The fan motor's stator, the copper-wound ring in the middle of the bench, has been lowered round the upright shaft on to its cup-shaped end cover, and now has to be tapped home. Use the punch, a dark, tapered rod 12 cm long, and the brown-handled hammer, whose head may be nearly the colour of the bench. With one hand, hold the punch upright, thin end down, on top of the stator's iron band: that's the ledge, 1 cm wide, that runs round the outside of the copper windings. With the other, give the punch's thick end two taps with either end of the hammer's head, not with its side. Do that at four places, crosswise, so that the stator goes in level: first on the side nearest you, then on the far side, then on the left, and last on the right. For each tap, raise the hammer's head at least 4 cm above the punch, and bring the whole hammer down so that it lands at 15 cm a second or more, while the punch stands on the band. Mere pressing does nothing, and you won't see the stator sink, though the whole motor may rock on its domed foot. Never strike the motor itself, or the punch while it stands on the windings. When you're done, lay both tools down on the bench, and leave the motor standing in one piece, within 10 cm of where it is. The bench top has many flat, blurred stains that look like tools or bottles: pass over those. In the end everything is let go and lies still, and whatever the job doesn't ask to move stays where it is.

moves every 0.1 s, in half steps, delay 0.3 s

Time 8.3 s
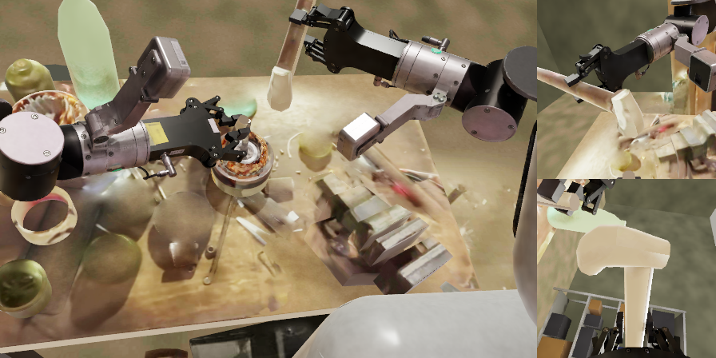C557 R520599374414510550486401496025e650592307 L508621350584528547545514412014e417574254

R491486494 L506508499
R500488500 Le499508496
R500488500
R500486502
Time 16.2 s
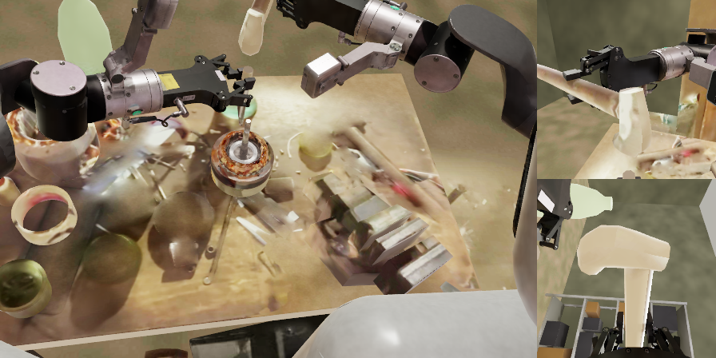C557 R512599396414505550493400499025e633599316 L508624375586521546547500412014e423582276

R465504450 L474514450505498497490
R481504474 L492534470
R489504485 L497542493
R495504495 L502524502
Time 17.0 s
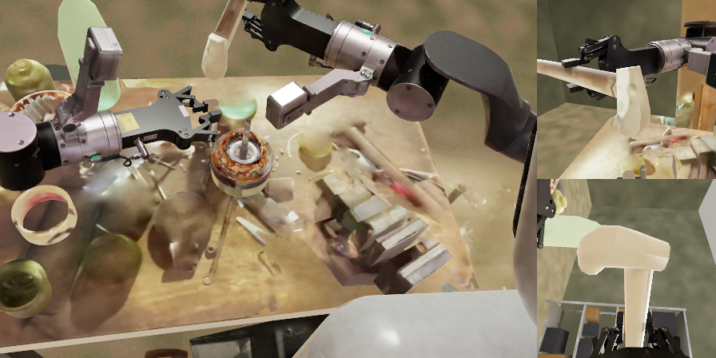C557 R502599384413505550493400499025e630602316 L498630363587517547547502412014e420581265

R498504498 L499486504
L502492502
L500494502
hold
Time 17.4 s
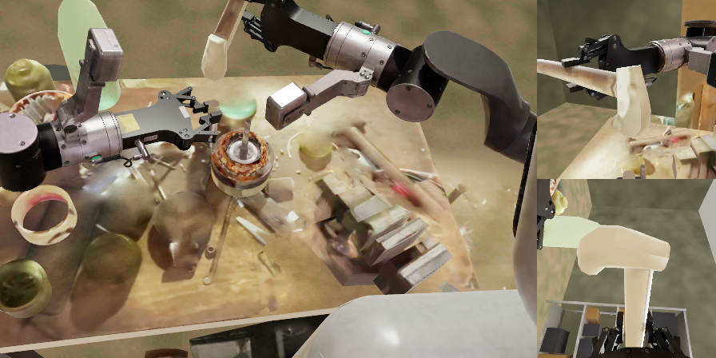C557 R502599383413505550493400499025e630602316 L498630363587516547548502412014e420582264

hold
hold
hold
R498500498499500496490 L500506498
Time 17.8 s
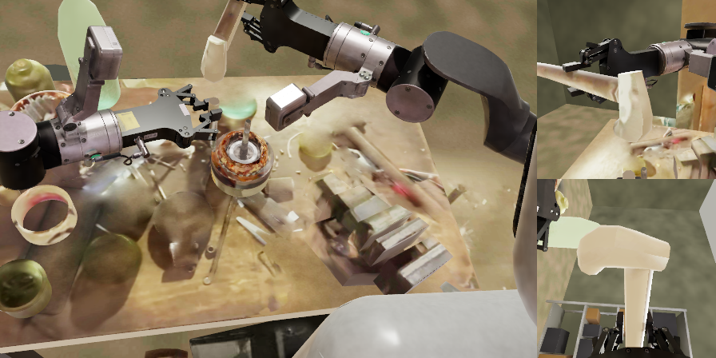C557 R501599383413506550493400499025e630602316 L498629363587516547548503412014e420582264

R499500496497500493490 L499514496
R498494498 L498518498
R502496500 L500520500
R502568502 L502514498
R502638502 L502510498
R502552500495502495490 L502508498
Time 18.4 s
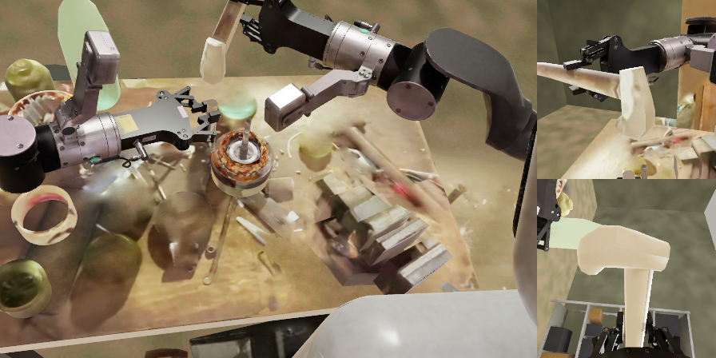C557 R501600382413508549490400500025e630602316 L498630363587515548548504412014e420582264

R502412498495502497490 L502508498
R500456500 L502508498
R501588504 L500508498
R504558501495500493490 L500506498
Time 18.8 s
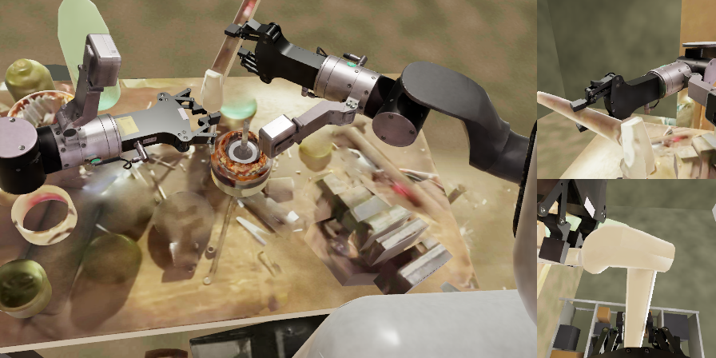C557 R501610382414511550489401502025e630605314 L498631363587515548548504412014e420583265

R503414496495500495490 L500506498
R504382501e506474511 L502472498
R509444506505500503490e504496501 L500440498
R538508495 L532436472502500502490
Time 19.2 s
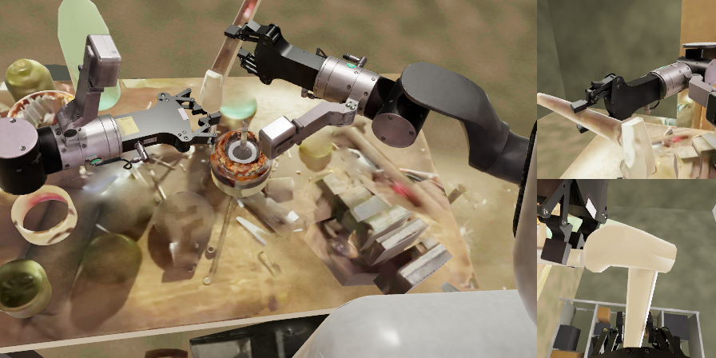C557 R501611382414511550488401502025e630605314 L498631363587515548548504412014e420582265

R568506489 L566446448505500507490
R600500500 L604470462501502515490
R619500508 L621482496501502516490
R607502524 L611490537503504513490
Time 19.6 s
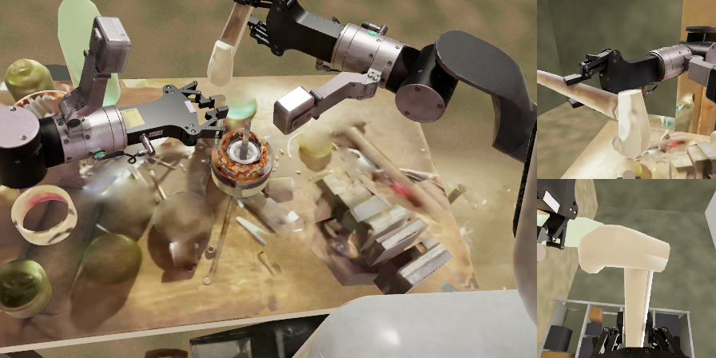C557 R505600381413509549490401500025e634602314 L503624359586518548548503412014e419580262

R586500530 L587502565504504509490e533544588
R549498520 L541520549e524540554
R528500514 L513532517
R509500504 L497524504
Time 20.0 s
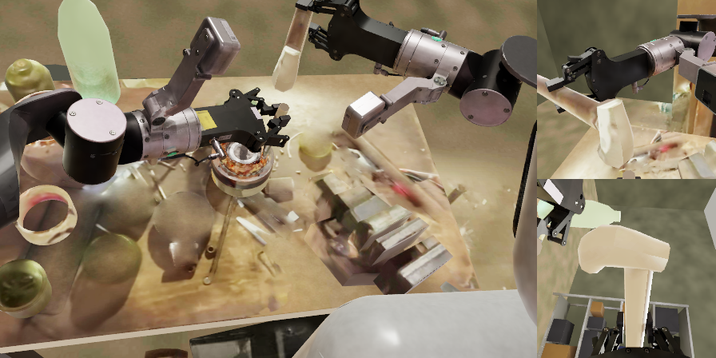C557 R525600383413509549490401500025e648599306 L523624360584529547547508412014e421581268

R507498504 L500506502
R505498503 L500496502
R504498503 L500496502
R504498503 L500496502
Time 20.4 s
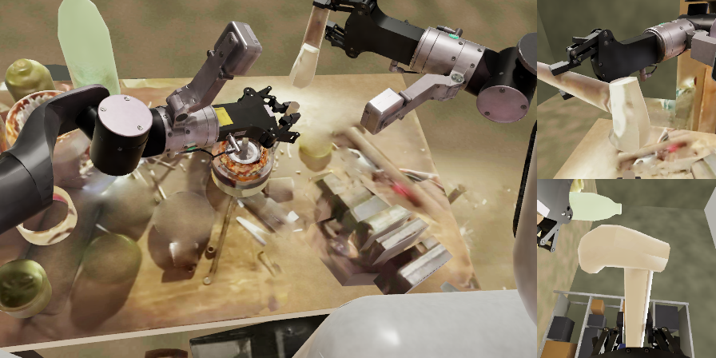C557 R530600384414509549490401500025e651597304 L527629364583529547546509412014e424586274

R504498503 L500494502
L500496502
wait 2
R502502502498500491490 L500506502
R500502502495500485490 L501514504
R498494502498500491490 L502518502
R498494500 L500518498
R498570498 L500512498
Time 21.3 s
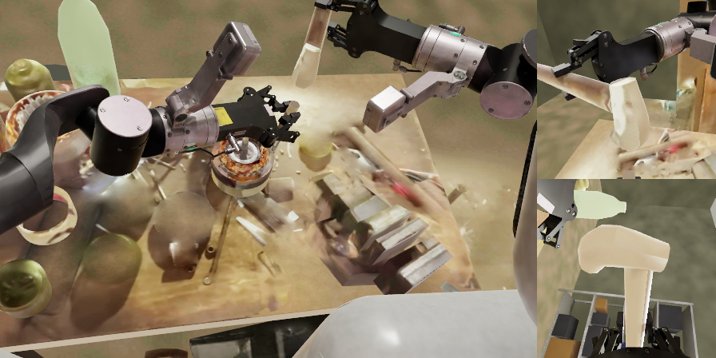C557 R531601385414513550486401502025e651597304 L527629365583529547546509412014e424587275

R498640498 L500508498
R499552496495500497490 L500508498
R497410493 L500508498
R495458497 L498506498
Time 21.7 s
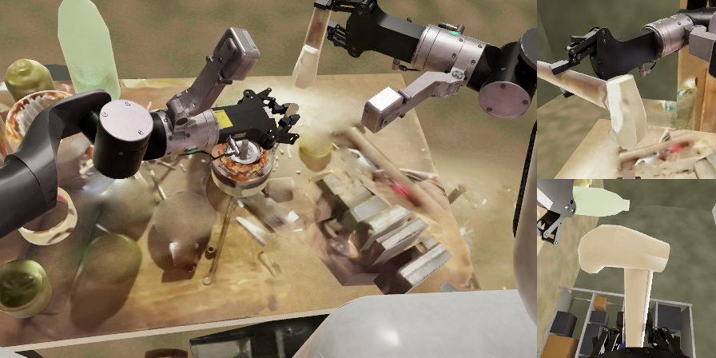C557 R531606386415513550485401500025e650597304 L527631365584528547546510412014e424588275

R498592502506498501490 L498506498
R499556496493500494490e493524493 L500506498
R499412494495500497490e503486507 L500506498
R495378495505498505490 L498474500
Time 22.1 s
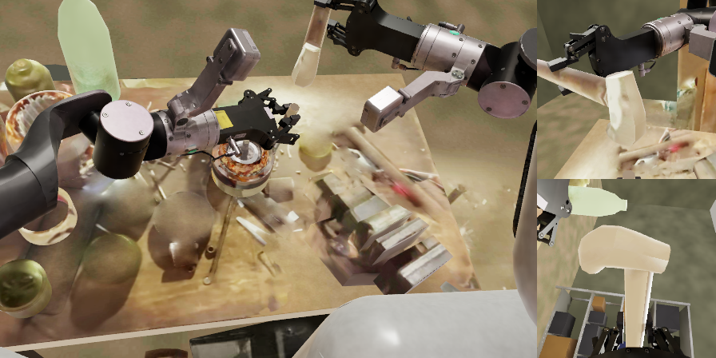C557 R531606386414513550485401499025e650597304 L527631365584528547546510412014e424588275

R500440502505500503490 L498444500
L500448502
L503464507505500497490
L502482502
